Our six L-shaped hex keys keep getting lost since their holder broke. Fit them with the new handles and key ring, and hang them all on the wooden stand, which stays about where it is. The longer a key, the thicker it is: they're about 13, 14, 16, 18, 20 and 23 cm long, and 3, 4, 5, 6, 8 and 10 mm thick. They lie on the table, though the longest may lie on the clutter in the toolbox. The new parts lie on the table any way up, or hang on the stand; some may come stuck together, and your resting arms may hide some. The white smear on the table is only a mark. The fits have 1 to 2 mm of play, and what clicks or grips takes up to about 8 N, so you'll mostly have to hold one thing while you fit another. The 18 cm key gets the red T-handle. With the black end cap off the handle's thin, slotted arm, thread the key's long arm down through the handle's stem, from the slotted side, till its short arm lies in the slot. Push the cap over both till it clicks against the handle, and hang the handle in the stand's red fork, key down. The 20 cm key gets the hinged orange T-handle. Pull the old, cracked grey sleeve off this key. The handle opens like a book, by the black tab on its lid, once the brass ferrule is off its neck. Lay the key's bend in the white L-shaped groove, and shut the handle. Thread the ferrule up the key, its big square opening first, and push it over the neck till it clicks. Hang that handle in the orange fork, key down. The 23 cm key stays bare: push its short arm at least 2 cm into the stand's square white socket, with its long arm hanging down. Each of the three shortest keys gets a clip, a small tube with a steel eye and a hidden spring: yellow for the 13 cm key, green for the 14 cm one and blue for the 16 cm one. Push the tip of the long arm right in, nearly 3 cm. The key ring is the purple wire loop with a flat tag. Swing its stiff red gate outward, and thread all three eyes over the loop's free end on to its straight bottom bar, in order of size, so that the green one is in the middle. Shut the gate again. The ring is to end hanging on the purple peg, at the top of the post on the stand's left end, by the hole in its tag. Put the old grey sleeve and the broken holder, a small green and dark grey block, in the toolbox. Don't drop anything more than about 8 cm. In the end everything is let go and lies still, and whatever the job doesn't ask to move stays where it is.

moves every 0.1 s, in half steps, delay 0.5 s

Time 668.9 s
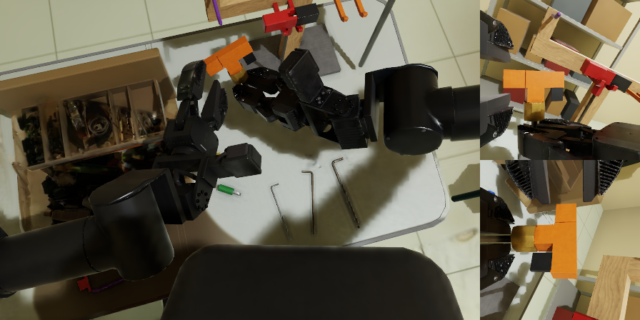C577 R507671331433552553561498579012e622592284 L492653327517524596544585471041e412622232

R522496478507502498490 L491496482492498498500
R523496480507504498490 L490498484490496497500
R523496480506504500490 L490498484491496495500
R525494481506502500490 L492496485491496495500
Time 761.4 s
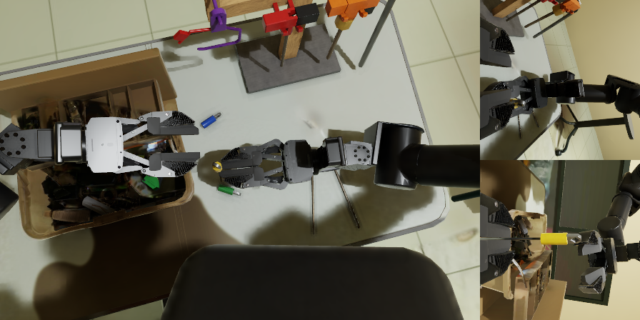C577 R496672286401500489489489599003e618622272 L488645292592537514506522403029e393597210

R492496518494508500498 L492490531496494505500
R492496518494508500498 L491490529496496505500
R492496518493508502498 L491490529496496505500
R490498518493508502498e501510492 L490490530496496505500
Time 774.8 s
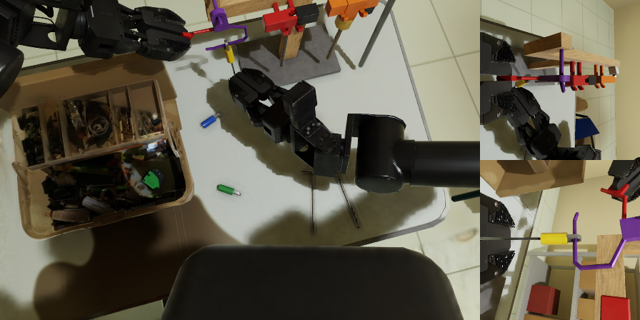C577 R504674336437527573576502565003e620620272 L483639336578559523526503403007e405597242

R507502504506500502498
R508502507506500502498
R505502504
R507502504504500501498
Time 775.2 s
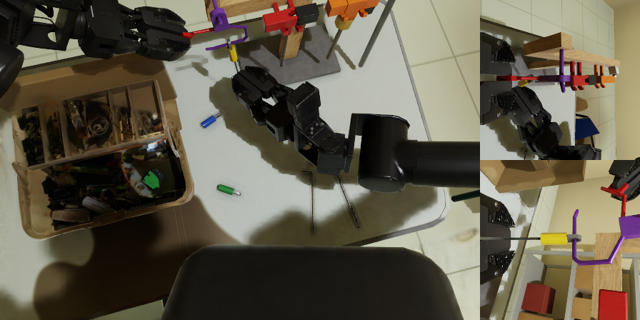C577 R506674337437525573575499566003e621620271 L483639336578559523526503403007e405597242

R509502505506498500498
R508502507506498500498
R506502506506500502498
R507502504506500502498e499510489
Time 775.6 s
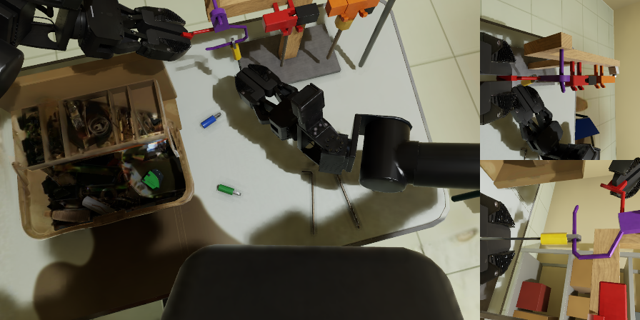C577 R507674338436522574575498566003e621620271 L483639336578559523526503403007e405597242

R506502506506500502498
R508502509506500502498
R506502506
R503502503
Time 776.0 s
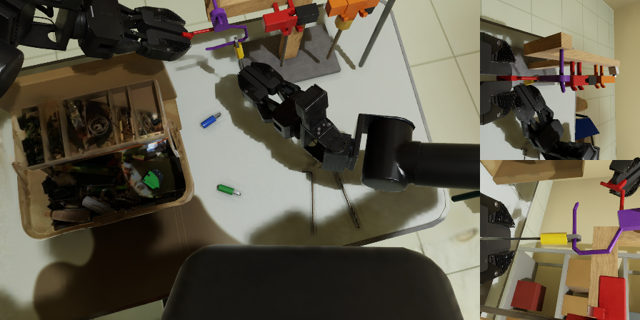C577 R509673339436518574575496566003e621621270 L483639336578559523526503403007e405597242

hold
hold
hold
R500500500502500501514
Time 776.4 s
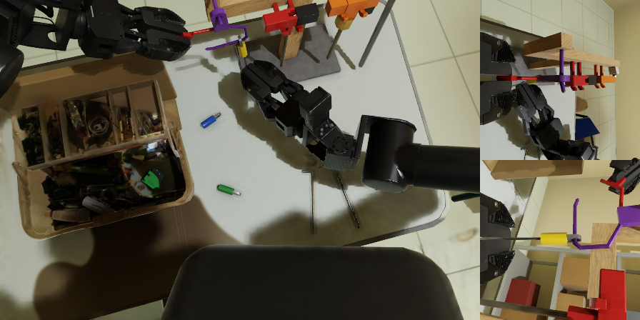C577 R510674341435515575575494566003e621622269 L483639336578559523526503403007e405597242

R500500500502500501510
R499500497500500500508
hold
hold
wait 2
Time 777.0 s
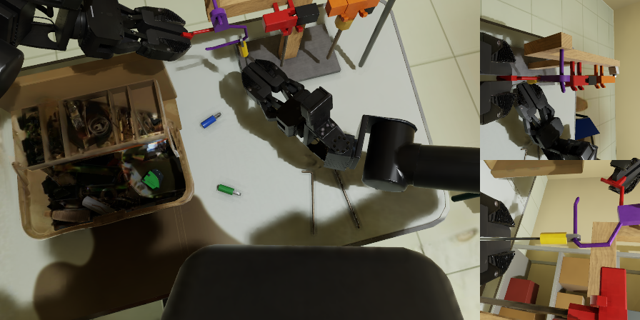C577 R510674341435514575575494566007e621622269 L483639336578559523526503403007e405597242

R509498492
R516498482
R512500481
R511500478
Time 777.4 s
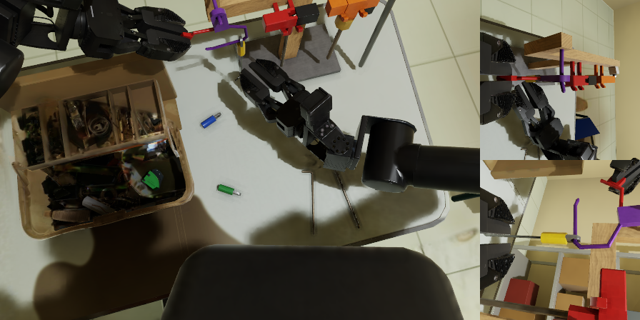C577 R510674341435514575575494566011e621622268 L483639336578559523526503403007e405597242

R514496477
R512498481
R507500479
R505498477
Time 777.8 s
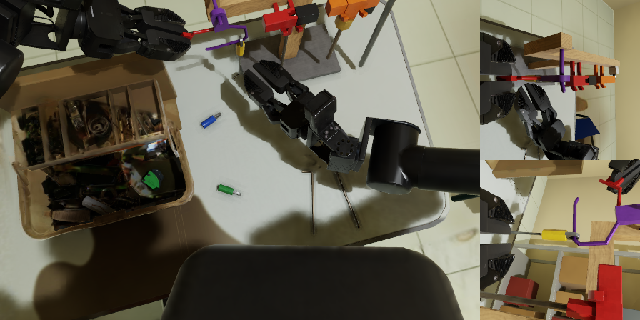C577 R512673339435514575575493566011e623621268 L483639336578559523526503403007e405597242

R506502475
R507500477
R505500483
R503500484 L500498500499500502494
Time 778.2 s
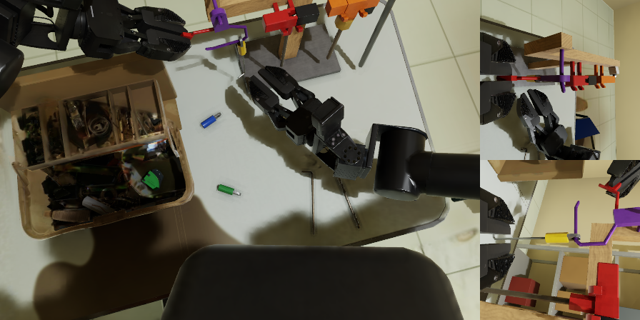C577 R515673336435514575575493566011e625620266 L483639336578559523526503403007e405597242

R503500484 L498498499499500504494
R504502482 L498496499498500506494
R503502484
R502500486 L500496500500500506494
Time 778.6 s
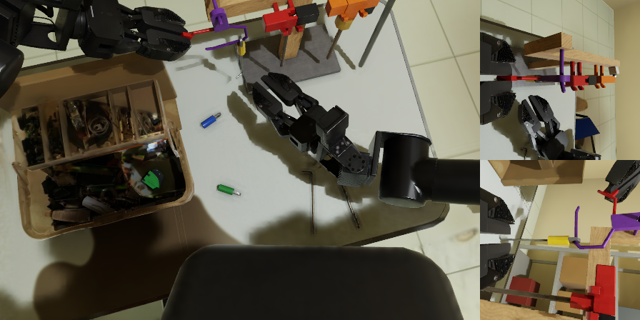C577 R516672332435514575575493566011e627619265 L483639336578559523526503403007e405597242

R504500487
R502500486 L502498501499500504494
R502502486 L503498499499500504494
R502500488 L501496498498500506494
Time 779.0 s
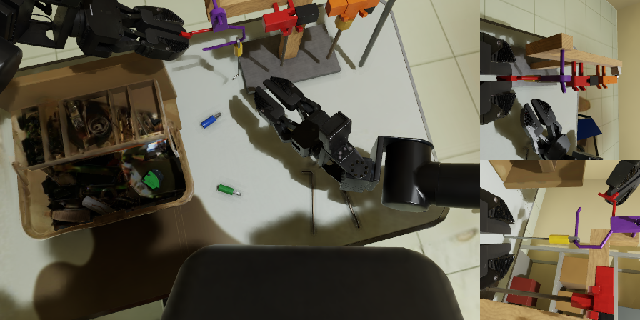C577 R517672330435514575575493566011e628619264 L482639336576561522526503403007e405596243

R502500492 L498494499497500510494
R499500496 L498492499496500513494
L498492499498500514494
R499500496 L496490499498500514494
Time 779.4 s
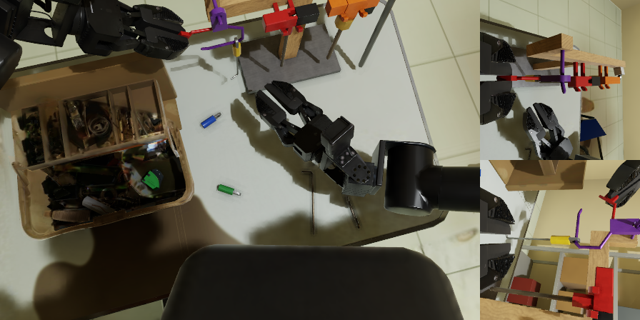C577 R518672328435514575575493566011e629619263 L482638336575563522526503404007e405595243

L497490497498500514494
L497490497498500514494
L499494497498500508516
L501496498499502502516
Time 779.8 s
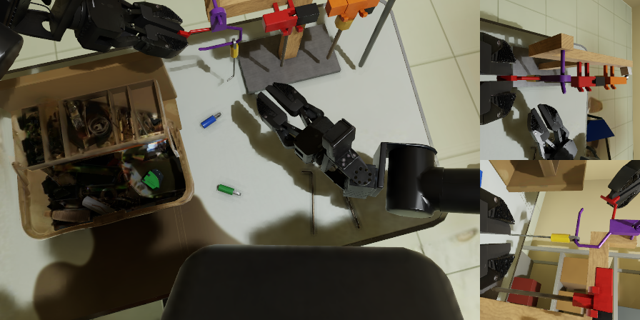C577 R518672327435514575575493566011e629618263 L481638336570568521526503404007e406592245

L503496499500502500514
L504494499500500500506
L504494499
L507494498
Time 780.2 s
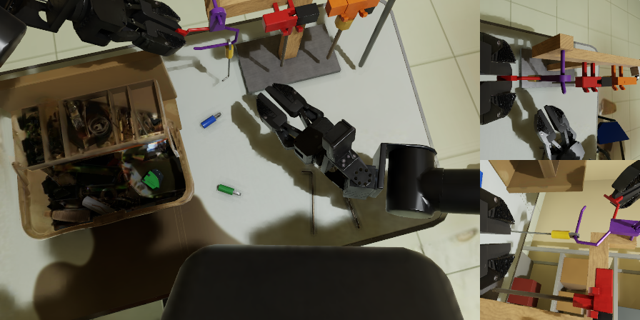C577 R518672327435514575575494566011e629618263 L481636336564574520527504404007e407589247

L507494498
L503496499
hold
hold
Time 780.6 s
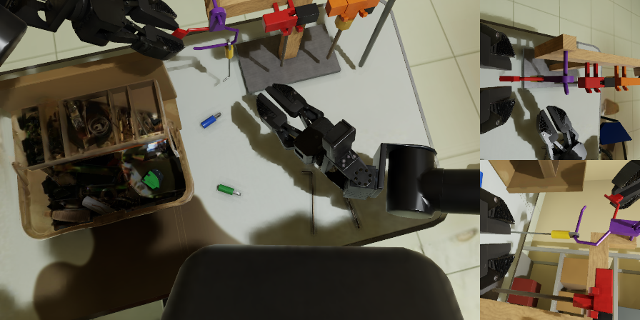C577 R518672326435514575575494566011e629618263 L480637336563575520527503404021e407589247

hold
hold
L488484498
L475470494
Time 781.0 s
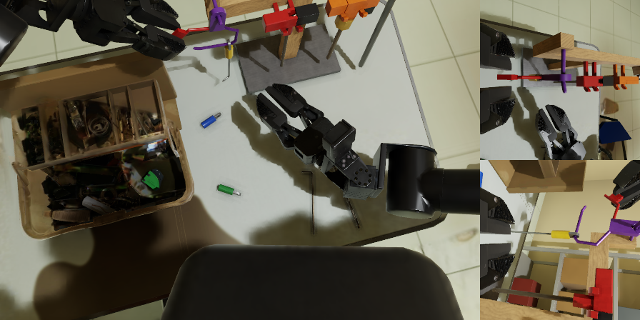C577 R518672326435514575575494566011e629618263 L481636336563575520526503404021e407588247

L468464490500500500512
L469468484499502502512
L486486479501504504510
L499502477502504507500
L507514473499504508500
L506516475499506508500
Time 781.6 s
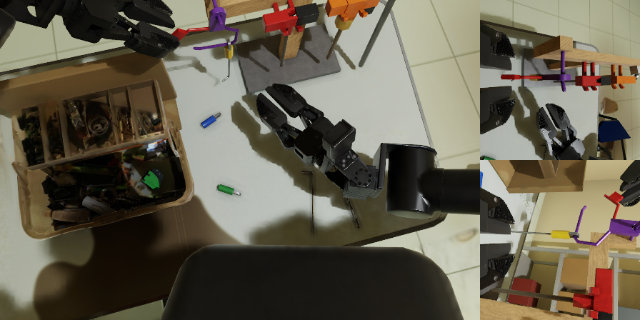C577 R518672326435514575575494566011e629618263 L478632335564575520526503404022e406587246

L508516475499506508500
L506516475499504508500
L506514475499504508500
L504512480500504506500
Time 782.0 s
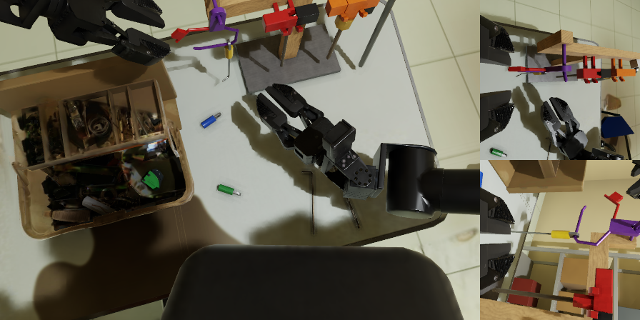C577 R518672326435514575575494566011e629618263 L476630330562576518523504403033e404585243

L505514483500504506500
L504516480500504506500
L507518477500504506500e499512497
L507520477499504508500e499512497
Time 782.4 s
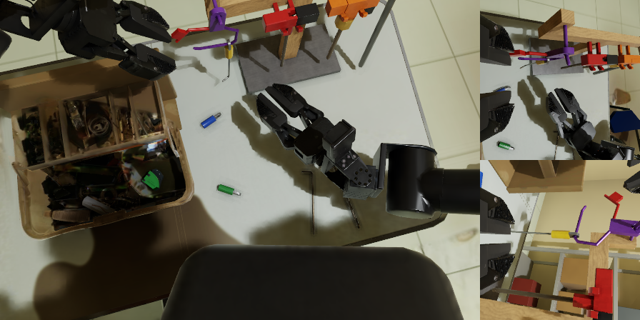C577 R518672326435514575575494566011e629618263 L478632325558580516520505402033e403584243

L510520476500506506500
L512518476500506506500
L508520475499506508500
L506516481500504506500
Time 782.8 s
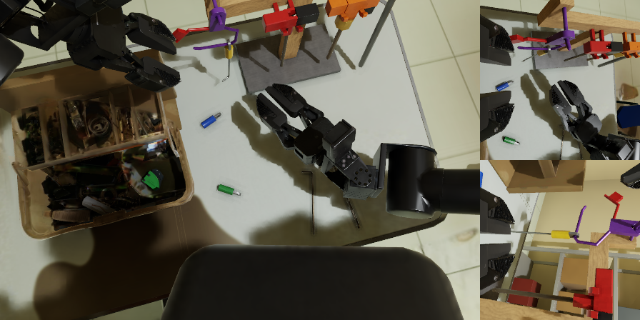C577 R518672326435514575575494566011e629618263 L480635321555582514516506402033e403584242

L507516483500504506500
L507522483498504506500
L510524480498504506500
L510524480500504506500
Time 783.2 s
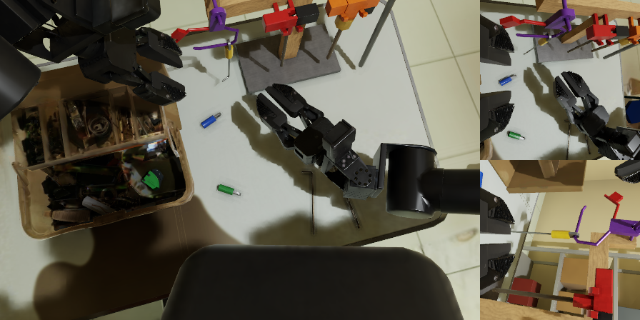C577 R518672326435514575575494566011e629618263 L482638317552585512512507401033e403586242

L511524478499506508500
L510526480499506508500
L512524481500506506500
L509518486501504504500
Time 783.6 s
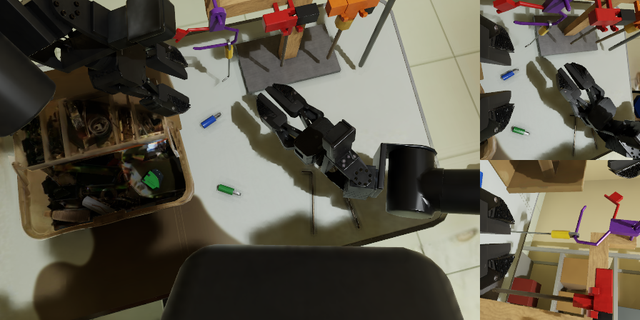C577 R518672326435514575575494566011e629618263 L483641313549587511509507401033e403586242

L507520485498504506500
L507524483498504506500
L510526480500506506500
L510526480500506506500
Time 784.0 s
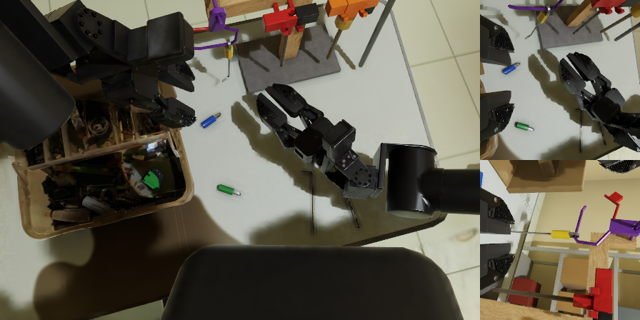C577 R518672326435514575575494566011e629618263 L486645309545589509506508400033e404586243

L510526480499504508500
L510526482499504508500
L512526481498506506500
L509520486499504504500e506516506
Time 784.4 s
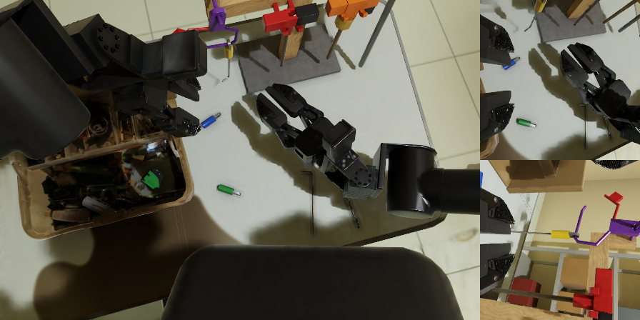C577 R518672326435514575575494566011e629618263 L487649307542590508503508400033e405587245

L507520485500504506500
L508522482500506506500
L509524478500506506500
L507526479499504508500
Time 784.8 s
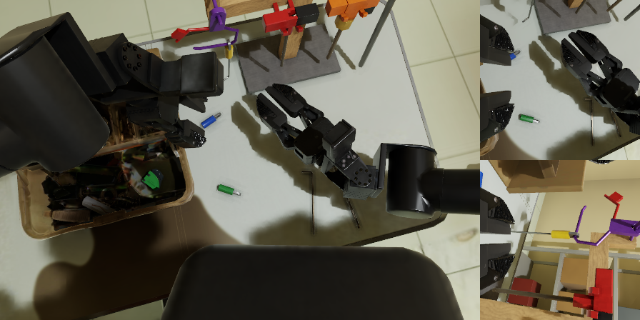C577 R518672326435514575575494566011e629618263 L489654303538592507499508400033e406588246

L509526480498506508500
L509526480498506508500
L508524482500506506500
L507518485501504504500
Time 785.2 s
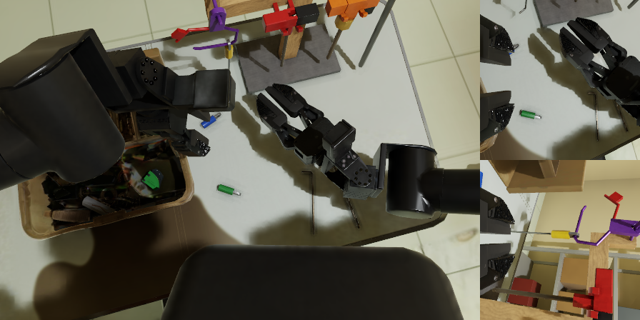C577 R518672326435514575575494566011e629618263 L491657300534594506496508400033e408589248

L505520485500504506500
L505524483499506508500
L507526479499506508500
L506526481499506508500
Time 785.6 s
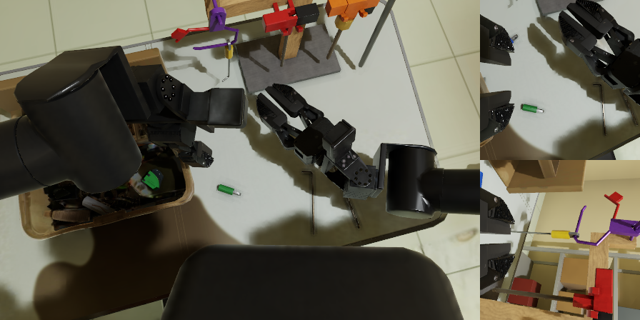C577 R518672326435514575575494566011e629618263 L493662296530595504492507401033e410590250

L506526481499506508500
L506528481499506508500
L506526481500506506500
L505520485499506504500
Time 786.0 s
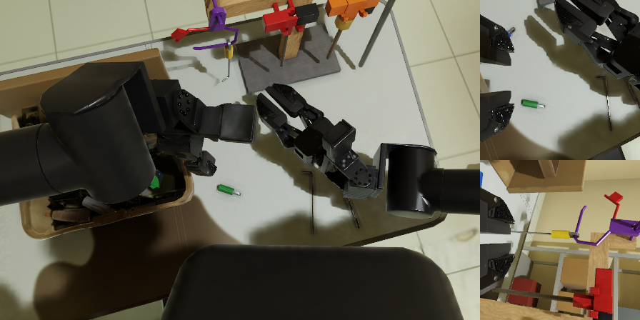C577 R518672326435514575575494566011e629618263 L494666293526597504488507401033e412591252

L502522486498504506500
L504526489499504508500
L504530487499506508500
L502532486499506508500
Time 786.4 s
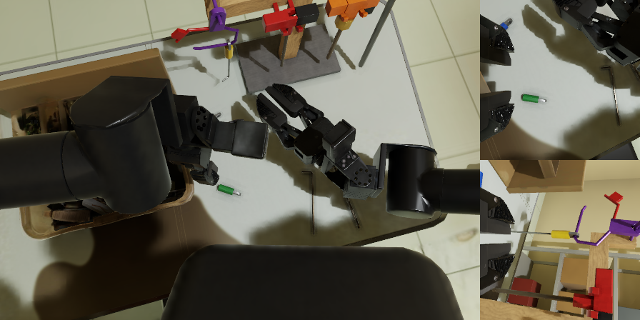C577 R518672326435514575575494566011e629618263 L495671290520598503484506401033e415592255

L502532486499506508500
L502530486500506506500
L502528486500506506500
L502524488498504506500
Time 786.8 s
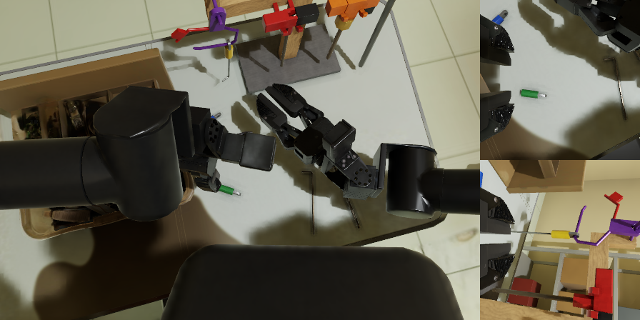C577 R518672326435514575575494566011e629618263 L496675287516599502481505402033e418593257

L503522490498504506500
L500522494500502506500
L501522492501504504500
L501520492499504504500
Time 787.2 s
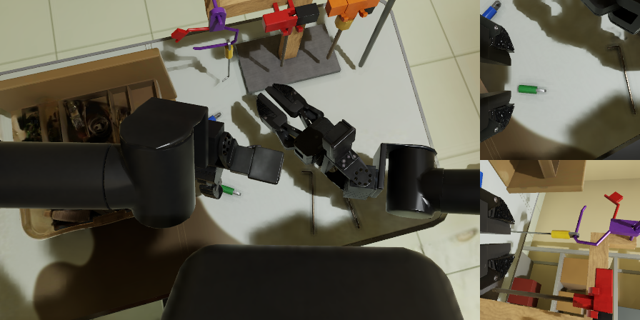C577 R518672326435514575575494566011e629618263 L496680285512599502477504403033e421594259

L500518494499502504500
L502516494501502504500
L502516494
L502514494499502504500e512494508
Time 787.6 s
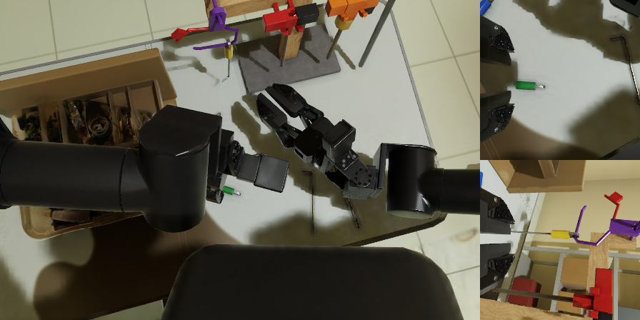C577 R518672326435514575575494566011e629618263 L497684283508600501474503403033e424596261

L499512496e510492509
L499510497499504502500
L499512496
L499512496501502504500
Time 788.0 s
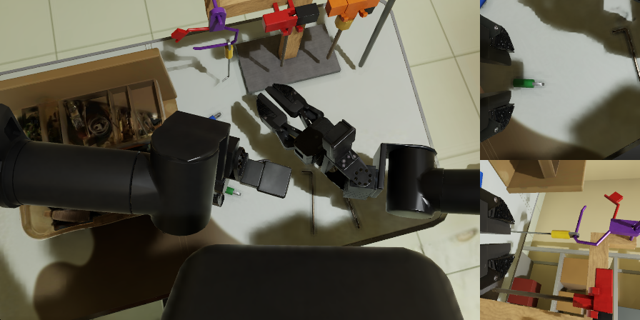C577 R518672326435514575575494566011e629618263 L497687282506600501472503404033e426596262

L501510496
L501512496
L499512497499502502500
L501512496
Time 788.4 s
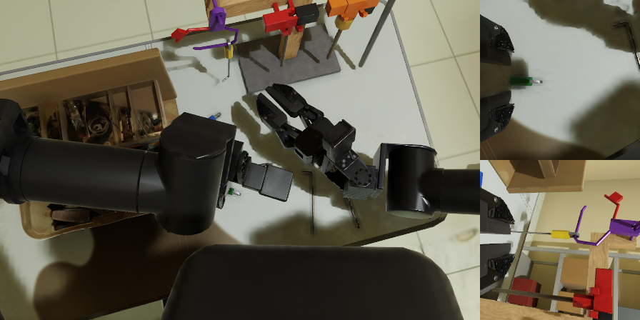C577 R518672326435514575575494566011e629618263 L497689282504600501471502404033e428596263

L501512496499504504500
L501512496e512494508
L501506496
hold
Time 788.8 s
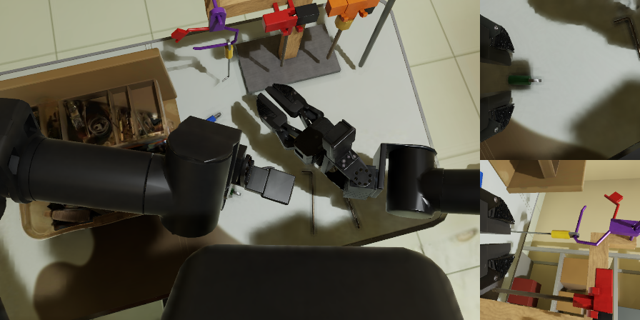C577 R518672326435514575575494566011e629618263 L497691281502600501470502405033e429597264

hold
hold
L498510499
L498516499
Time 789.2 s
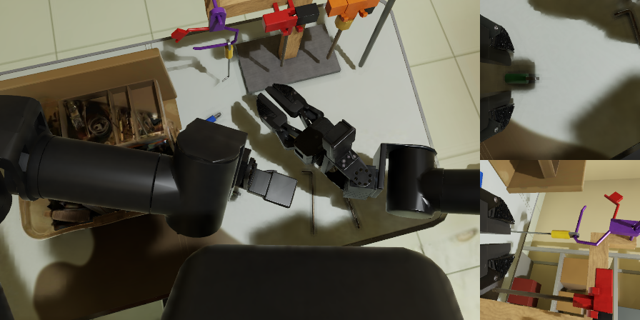C577 R518672326435514575575494566011e629618263 L498693281501600501469501405033e431596265

L498516499
L498514499
L498514499
L500514500
L500512500
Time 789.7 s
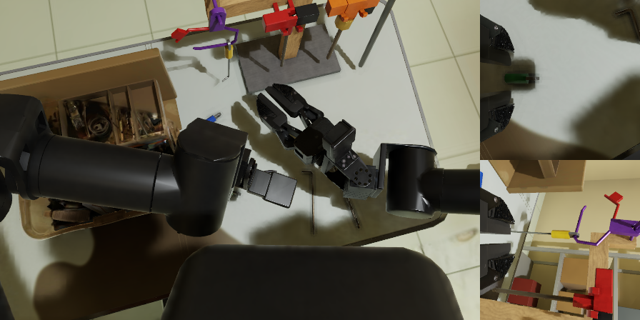C577 R518672326435514575575494566011e629618263 L498694281500600501469501405033e431596265

L500510500
L500512500
L500512500
L501512498
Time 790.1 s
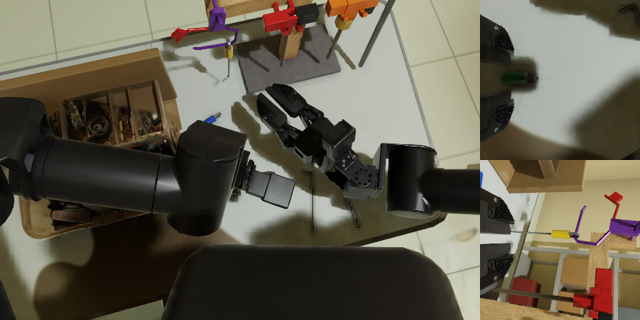C577 R518672326435514575575494566011e629618263 L497696281500600501469501405033e431598265

L501510498
L501510498
L502510501
L502510501
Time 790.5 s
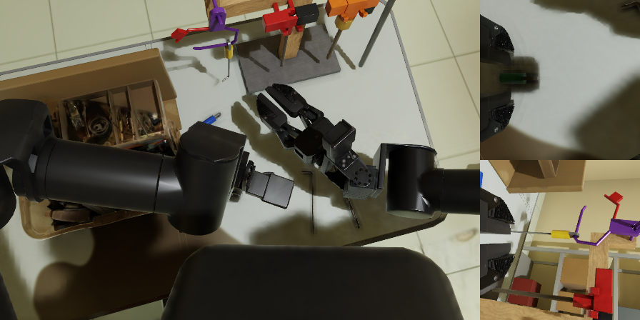C577 R518672326435514575575494566011e629618263 L497698281500600501469501405033e432599265

L500512500
L501508498
L501504498500500500467
L500502500500500500467
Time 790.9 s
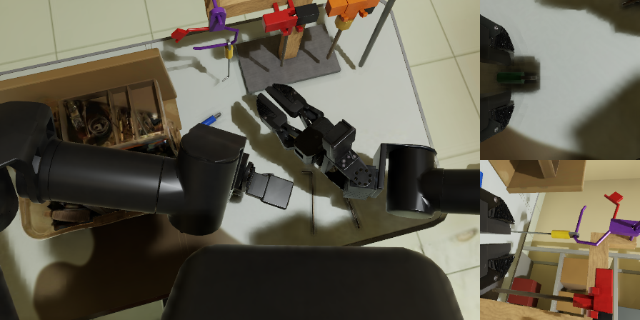C577 R518672326435514575575494566011e629618263 L497700281500600501469501405033e432600265

L500502500500500500476
L500502500500500500487
L500500500500500500487
L500500500500500500487
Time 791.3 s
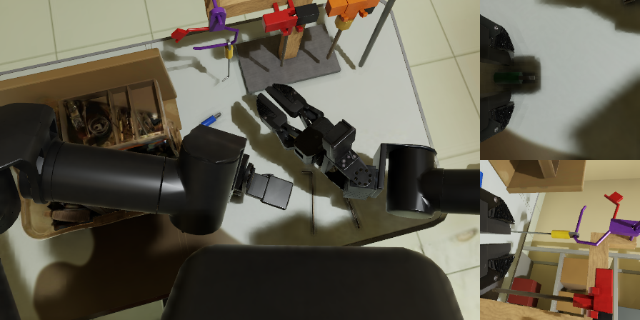C577 R518672326435514575575494566011e629618263 L497702281500600500469501405029e432600264

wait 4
R503502497494502498512 L500488500
R506504494489504494512 L500476500
R506502489489506494509 L501468503503500499490
R504500489489506494500 L500466506
R504504489487504494500 L501468504503500497490
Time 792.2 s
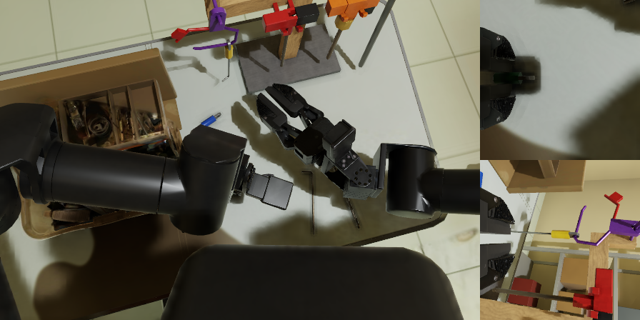C577 R518672326435514575575494566011e629618263 L497702281500600501468501405015e432600264

R506502489485506493500 L501470511509502492490
R509502486483508493500 L502470513514506488490
R507498485483506493500 L503470516517506486490
R503498490489504496500 L501476511514504490490
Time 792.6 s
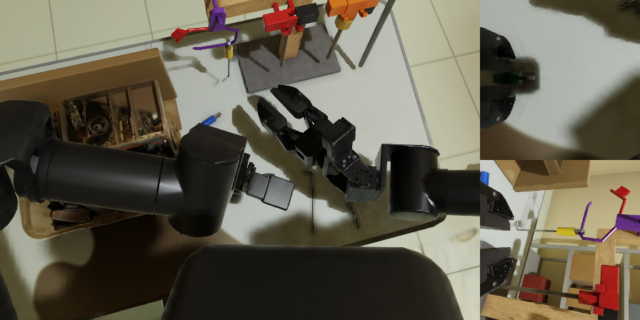C577 R520674325439522576577495564022e631616262 L497698280501600501468501405015e431599264

R504498489489506496500 L502476513514506488490
R509504484482508492500 L505474516517508486490
R509500484482508490500 L501472517519508485490
R502494494491504495500 L499482508511504491490
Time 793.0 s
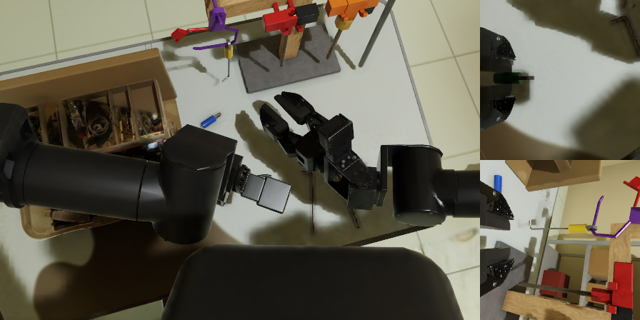C577 R522676322444534576580499560022e632614263 L498692282507599508466510406015e426596262

R503498490489504496500 L498484508511504491490
R511506485483508493500 L502476513517506486490
R512502483482510492500 L500472515519508485490
R510502480482510492500 L502472513519508485490
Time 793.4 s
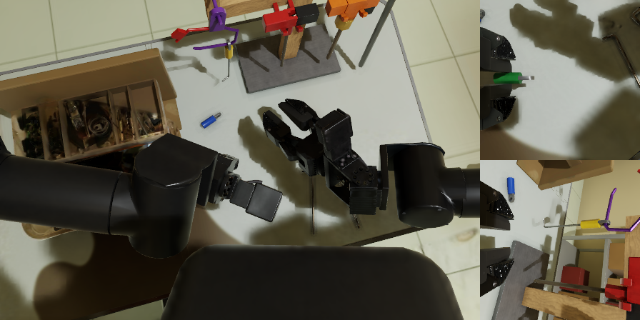C577 R524677319450546574583501556022e633611263 L499687285517597519464524410015e420594258

R510502480483508493500 L503474511519508485490
R509504478483508493500e498504499 L501474511519506487490
R504500489489504496500e499506497 L498484506511504493490
R502502486490504497500 L501484504509504490490
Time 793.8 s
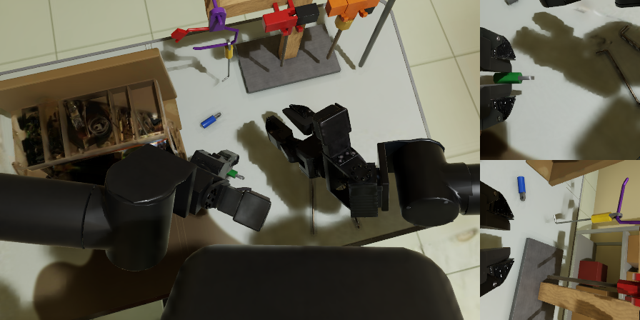C577 R527678316457556570586503551022e633610264 L500683288526592528463536415015e413592253

R510508482485508493500 L504476508514506488490
R512510475483508495500 L502474507516506488490
R507500485489506496500 L503480503514504490490
R509504484489506496500 L504482501512504489490
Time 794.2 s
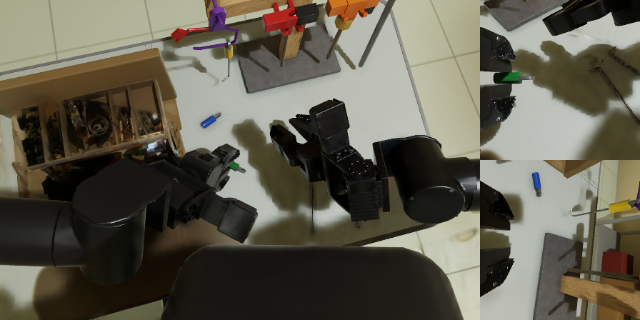C577 R529680312465567565590504544022e633609265 L501678290536585538463551422015e406590246

R508506482487506496500 L506478502514506490490
R511508478485508493500 L503476503514506488490
R510504482487508494500 L504478501514506490490
R508504482487506496500 L502480501514504490490
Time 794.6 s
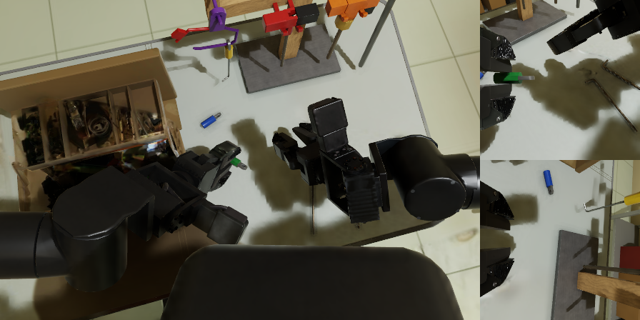C577 R532682308471575559592505539022e632610265 L502674292544578545464561429015e402589240

R509506480487506496500 L506478500514506490490
R510508480487508496500 L506478500514506490490
R509508478487508496500 L504476501514504488490
R506504489492504498500 L500486500509502492490
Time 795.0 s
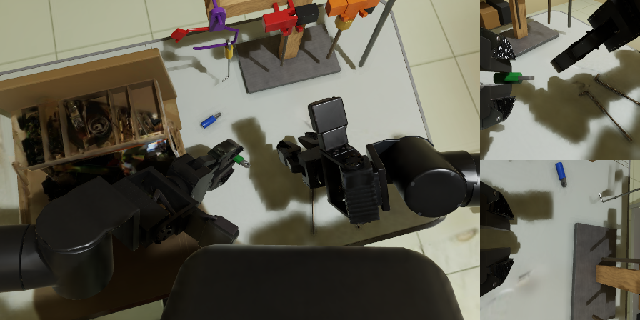C577 R535684303477582552594505533022e632610266 L503670292552569550467570437015e399589235

R504504487492504498500 L501488498508502494490
R508506482489506496500 L507480498511504491490
R509508478486508498500 L508480496512506489490
R511508478487508496500 L505480497512506489490
